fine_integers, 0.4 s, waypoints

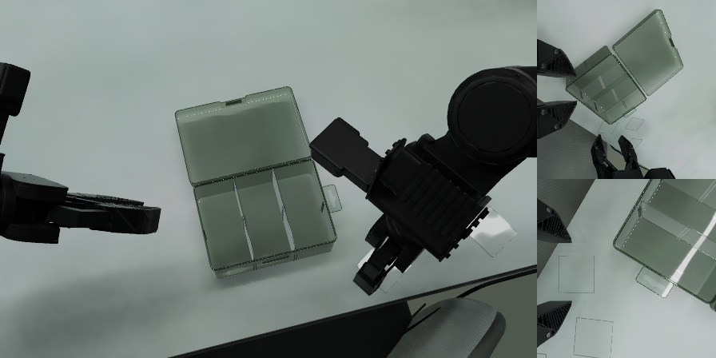R 332 -182 42, 0 0 -100, 53 -85 0, 66. L 415 93 160, 0 -70 -71, -58 -58 57, 29. Camera 149 19 845, 37 -9 -93, -24 -97 0
33242,-18197,4165,-30210,-8616,-14,6638,41483,9333,15972,22698,-7240,3031,2911

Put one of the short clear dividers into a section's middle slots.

32938,-18119,752,-30212,-8579,81,6334,41488,9323,15982,22698,-7246,3029,2831
